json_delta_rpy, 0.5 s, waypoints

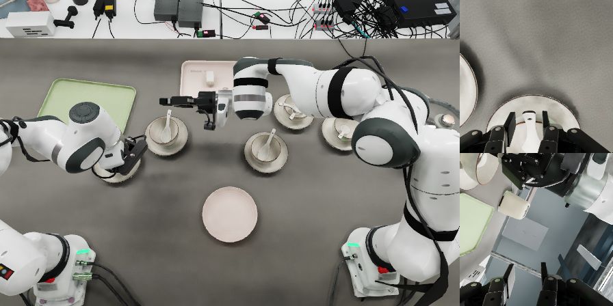R 465 183 256, 3 100 0, -46 1 89, 36. L 307 332 103, 0 0 -100, -86 50 0, 36. Camera -52 2 1039, 39 -4 -92, -3 -100 3

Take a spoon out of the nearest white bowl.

{"right": {"position": {"x": 0.3, "y": -0.8, "z": 0.3}, "rotation": {"roll": 0.1, "pitch": 0.0, "yaw": 0.0}, "grip": 0.41}, "left": {"position": {"x": -1.9, "y": -2.4, "z": -13.7}, "rotation": {"roll": 0.2, "pitch": 0.1, "yaw": 1.4}}}
